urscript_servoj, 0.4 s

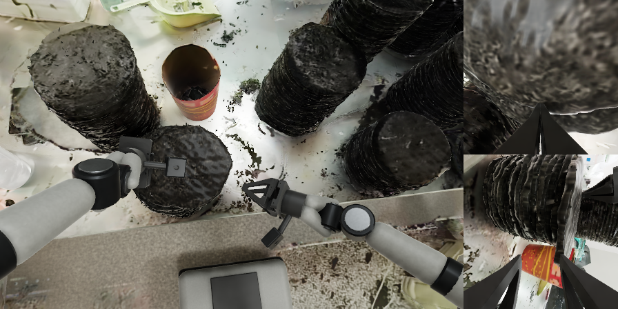R joints -12 55 -49 -111 -63 -16 1, 391 -25 179, 44 80 -41, 19 36 91, 40. L joints 47 154 50 -118 47 17 -25, 485 214 193, 30 -6 -95, -93 21 -30, 0. Camera 270 70 858, 30 -9 -95, -12 -99 6
servoj([-0.2154, 0.9676, -0.8537, -1.9430, -1.0946, -0.2865, 0.0124]) # right
rq_move(143) # right
servoj([0.8241, 2.6955, 0.8783, -2.0514, 0.8174, 0.2907, -0.4311]) # left
rq_move(255) # left

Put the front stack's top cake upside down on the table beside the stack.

rq_move(142) # right
servoj([0.8466, 2.6982, 0.8735, -2.0356, 0.8064, 0.2813, -0.4225]) # left
rq_move(254) # left
